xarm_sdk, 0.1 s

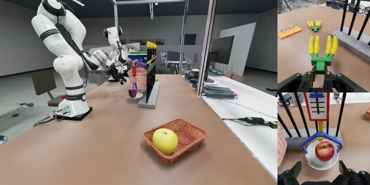R 276 -233 173, 71 -4 -70, -5 -100 0, 88. L 245 262 103, 56 58 -58, 72 -69 0, 21. Camera 556 -1301 454, -14 94 -32, 99 14 0
right.set_servo_cartesian([275.8, -233.1, 173.2, 179.9, -45.4, -2.7])
right.set_gripper_position(849)
left.set_servo_cartesian([245.5, 262.2, 102.9, -179.9, -54.3, 45.9])
left.set_gripper_position(204)

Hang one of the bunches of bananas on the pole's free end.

right.set_gripper_position(850)
left.set_servo_cartesian([237.2, 265.3, 116.8, -181.6, -51.0, 48.7])
left.set_gripper_position(1)
